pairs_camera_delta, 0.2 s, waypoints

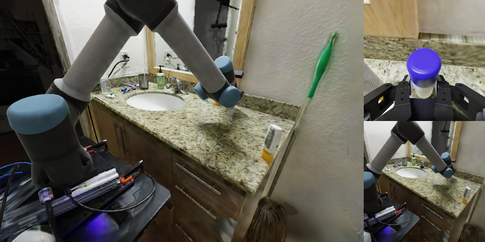R 290 -124 871, 42 39 82, 79 29 -54, 33. Camera 328, 2 -89 -45

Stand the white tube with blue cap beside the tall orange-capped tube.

position x=-2 y=-6 z=-5 rotation rx=-0.1 ry=+0.0 rz=+0.0 grip=+35
